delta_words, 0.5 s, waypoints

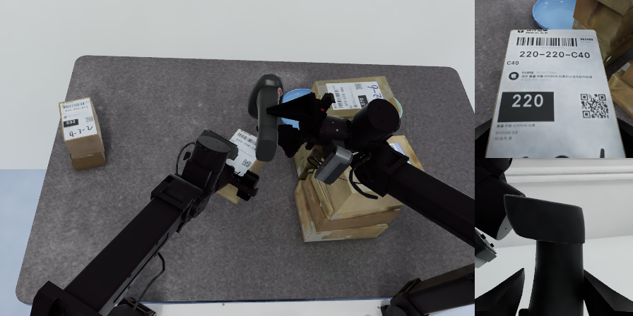R 108 497 403, -98 -18 -2, 17 -98 4, 47. L 71 703 433, 46 60 65, 84 -6 -53, 77. Camera 911, 9 84 54, 99 -11 0

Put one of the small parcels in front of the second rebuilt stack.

R left 8 down 3 tipnear 1 ccw 3 tipright 1 close 45 L right 17 up 7 near 4 tipaway 1 cw 2 tipright 1 close 41
